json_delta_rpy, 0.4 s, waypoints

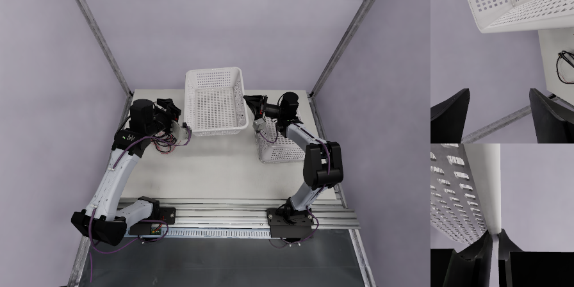R 444 -102 290, 25 97 -3, -3 3 100, 8. L 338 207 351, 77 -46 -44, -38 23 -90, 62. Camera -174 28 972, 50 0 -87, 1 -100 0

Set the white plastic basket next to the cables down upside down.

{"right": {"position": {"x": 10.9, "y": -28.9, "z": 6.2}, "rotation": {"roll": 1.5, "pitch": 2.2, "yaw": 1.2}, "grip": 0.00}, "left": {"position": {"x": 78.1, "y": -14.8, "z": -42.8}, "rotation": {"roll": -11.4, "pitch": -14.9, "yaw": -28.0}, "grip": 0.72}}
